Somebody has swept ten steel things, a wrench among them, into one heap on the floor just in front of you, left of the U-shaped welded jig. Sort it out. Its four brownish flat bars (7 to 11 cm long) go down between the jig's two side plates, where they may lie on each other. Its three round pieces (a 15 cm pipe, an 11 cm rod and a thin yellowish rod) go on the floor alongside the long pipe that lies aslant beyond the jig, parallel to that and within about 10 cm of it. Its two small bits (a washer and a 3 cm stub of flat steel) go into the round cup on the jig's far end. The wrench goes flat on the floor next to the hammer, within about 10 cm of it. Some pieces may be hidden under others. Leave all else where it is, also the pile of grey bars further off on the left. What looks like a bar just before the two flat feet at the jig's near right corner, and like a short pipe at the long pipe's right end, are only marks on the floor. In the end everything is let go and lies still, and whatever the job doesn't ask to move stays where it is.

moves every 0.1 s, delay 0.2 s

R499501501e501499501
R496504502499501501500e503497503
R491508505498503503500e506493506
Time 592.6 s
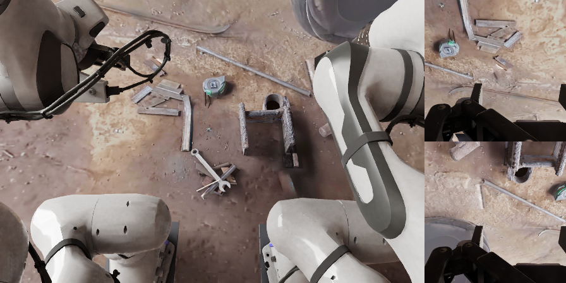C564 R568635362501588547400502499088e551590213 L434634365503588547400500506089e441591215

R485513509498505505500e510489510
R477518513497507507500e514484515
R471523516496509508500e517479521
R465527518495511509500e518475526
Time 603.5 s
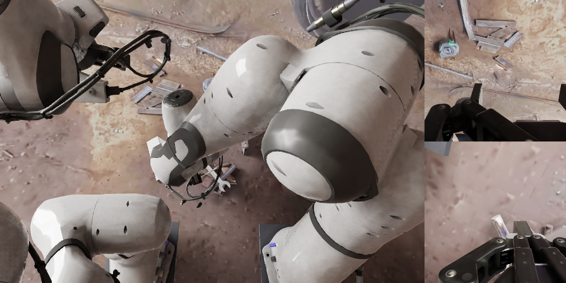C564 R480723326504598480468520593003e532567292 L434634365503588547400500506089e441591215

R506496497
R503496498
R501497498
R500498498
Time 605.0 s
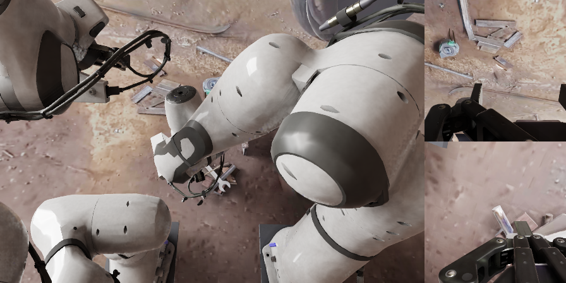C564 R484720329505598481473519594003e536566290 L434634365503588547400500506089e441591215

R550490570504514508497
R549497573505514509497
R545501575505514509497
R542503578506515510497
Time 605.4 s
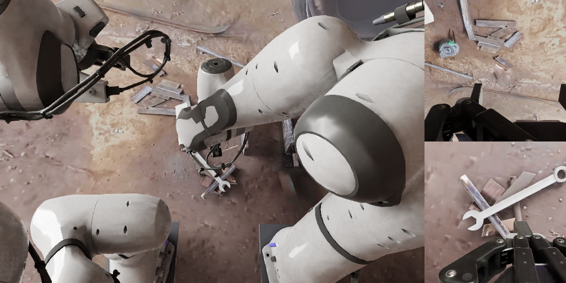C564 R497714348496599485488514598003e543565289 L434634365503588547400500506089e441591215

R541506581506515509497
R543509583506515508497
R544511585506515508497
R545513586506515507497
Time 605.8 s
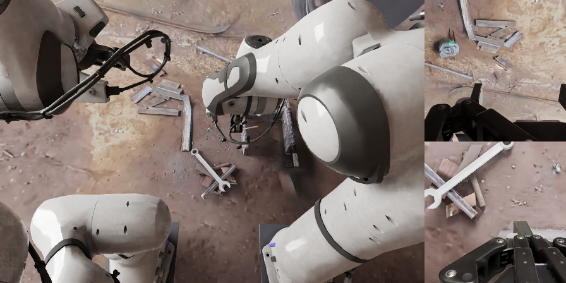C564 R512712368485598491503509599003e545565294 L434634365503588547400500506089e441591215

R545514587506515507497
R546515587506514507497
R545516586506514508497
R545516585505514508497
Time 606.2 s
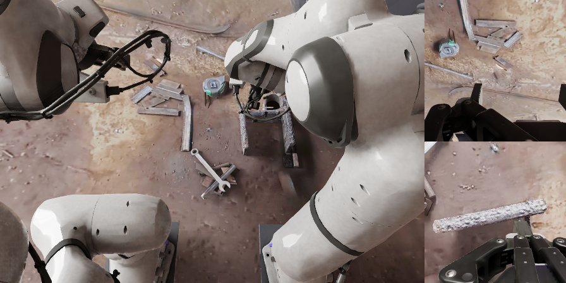C564 R526712390477597501520504598003e545569304 L434634365503588547400500506089e441591215

R546516585504514508497
R546517585504514508497
R545521585504514509497
R544525583505513509497
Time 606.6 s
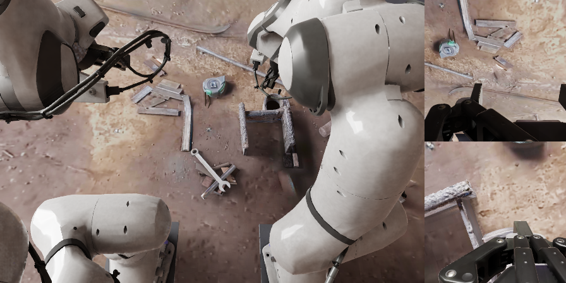C564 R540712412471595510535501594003e546575317 L434634365503588547400500506089e441591215

R539535576504510507497
R533544568503506505497
R523552555502503504497
R515556545501501503497
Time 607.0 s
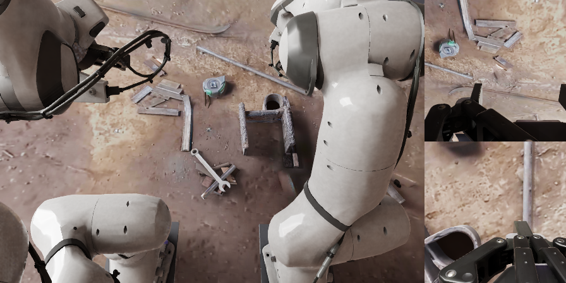C564 R554715433468593518548500588003e549585330 L434634365503588547400500506089e441591215

R508554532501500503497
R503549523502499503497
R501543516502499504497
R500537512502500503497
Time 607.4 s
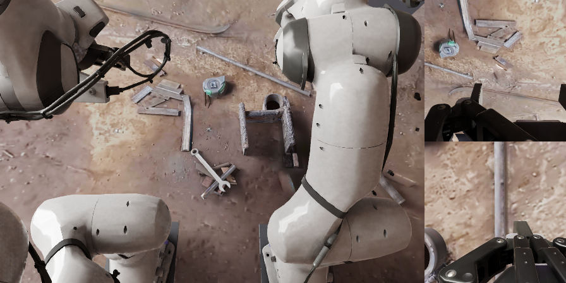C564 R560727443468593518550500587003e551596340 L434634365503588547400500506089e441591215

R501530510503500503497
R501525509503500503497
R502520509503501502497
R502517509503501502497
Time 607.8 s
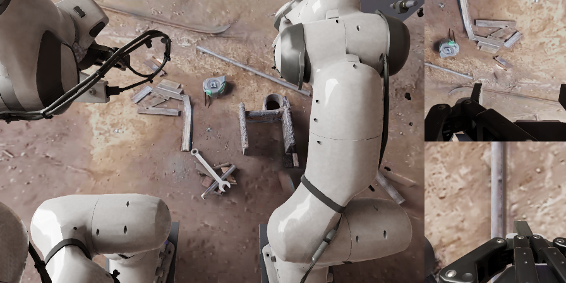C564 R559734444467593517549502587003e552602344 L434634365503588547400500506089e441591215

R502515508503501502497
R502514507503501502497
R502514507503501502514
R502515506503501502511
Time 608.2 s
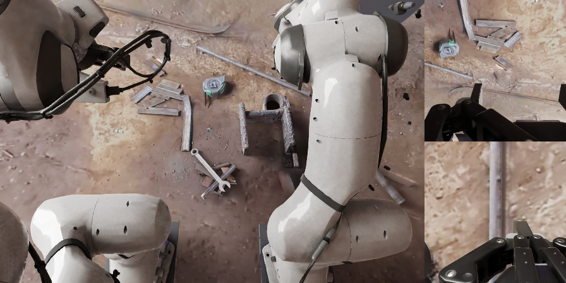C564 R559735445466593517548502587003e552603345 L434634365503588547400500506089e441591215

R503514506503501501509
R503511504
R501505503
R499500502
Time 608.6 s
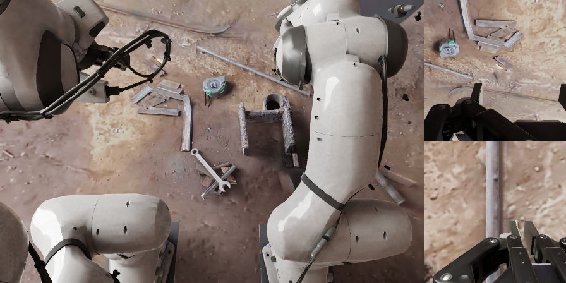C564 R560738445465592519549501587014e554605346 L434634365503588547400500506089e441591215

R499499501
hold
hold
hold
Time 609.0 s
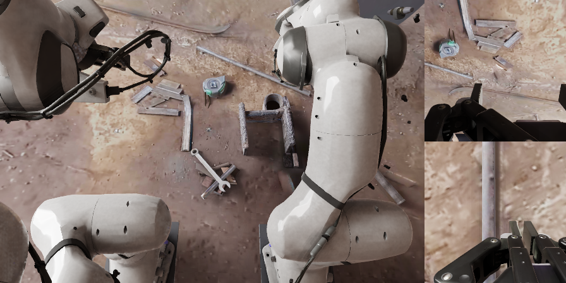C564 R560739446465591520549500587013e554606346 L434634365503588547400500506089e441591215

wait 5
R500491498
R500484498
R500462498500498499500
R500441497499496499500
R493432484499482494500
R486431469498470490500
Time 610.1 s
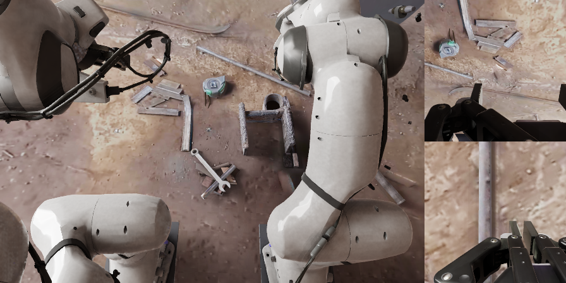C564 R560735448465591522549498587013e554604345 L434634365503588547400500506089e441591215

R474449445498460487500
R464468426498455485500
R458485411498453484506
R456494404499452483506
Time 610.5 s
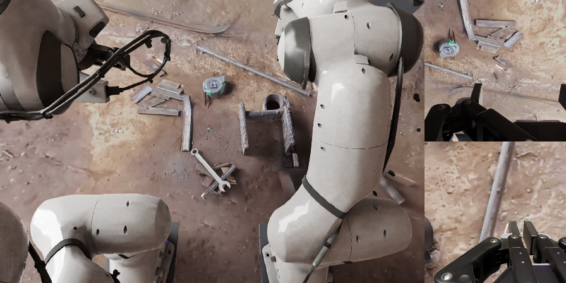C564 R556718445469594515522492597013e551594338 L434634365503588547400500506089e441591215

R457496403501452483506
R459495404502452483500
R459494405502452484500
R460493406503452484500
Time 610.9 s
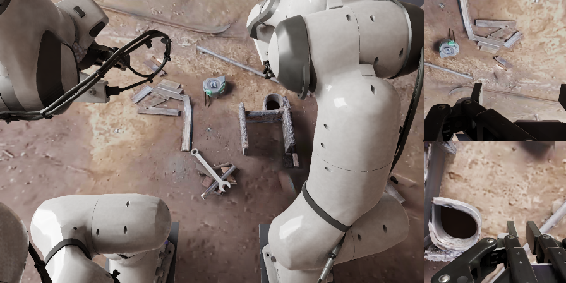C564 R541717422481598502473493596020e544583327 L434634365503588547400500506089e441591215

R460493409503451488500
R461493411503450491500
R462494414503449495506
R465494417503448498506
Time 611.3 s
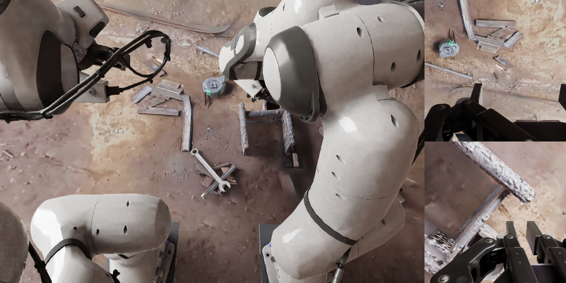C564 R526718398496600498430499571020e540574314 L434634365503588547400500506089e441591215

R465496419502447499505
R465496421502446499500
R464497422502447500500
R463498422502447500500
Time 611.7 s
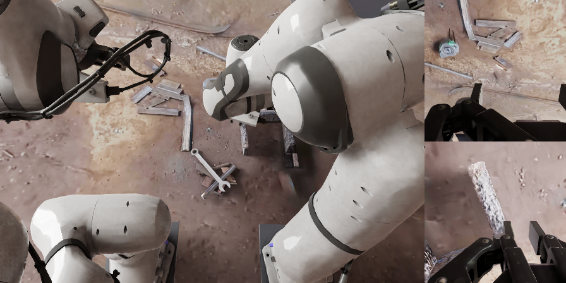C564 R513719374499600498403500526027e540569302 L434634365503588547400500506089e441591215

R466502428502451500500
R470505434502454500500
R478508449502461500500
R485510462502467500500
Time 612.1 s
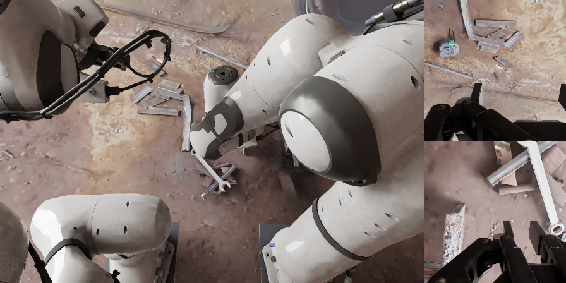C564 R499721352500600498403499475027e540566294 L434634365503588547400500506089e441591215

R492508477502476500500
R496507487501482499500
R499505494501489499500
R500503498501493499500
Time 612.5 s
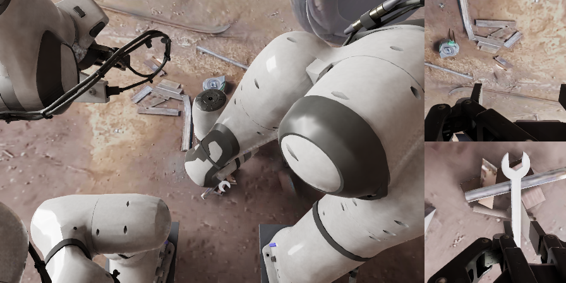C564 R494723340499600499415499447027e538566291 L434634365503588547400500506089e441591215

R500502499501495500500
R500502499501497500500
hold
R501501498
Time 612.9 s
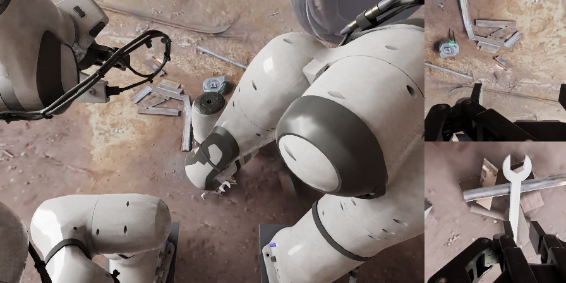C564 R493724339500600499419499442027e537566292 L434634365503588547400500506089e441591215

R501501498
hold
hold
hold
